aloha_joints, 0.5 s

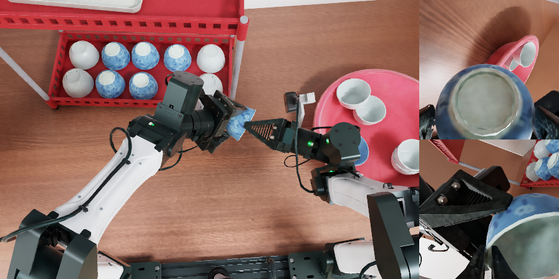R joints 5 88 20 71 -63 74, 295 -69 210, 37 93 1, 30 -11 -95, 4. L joints -31 90 62 -18 29 -82, 317 -35 188, 26 -74 -63, 52 -44 73, 72. Camera 33 38 899, 33 -2 -95, -6 -100 0
[-0.541, 1.567, 1.087, -0.322, 0.514, -1.431, 0.75, 0.080, 1.536, 0.351, 1.245, -1.091, 1.293, 0.05]

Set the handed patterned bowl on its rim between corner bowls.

[-0.541, 1.572, 1.093, -0.320, 0.513, -1.423, 0.32, 0.080, 1.535, 0.354, 1.234, -1.108, 1.291, 0.27]
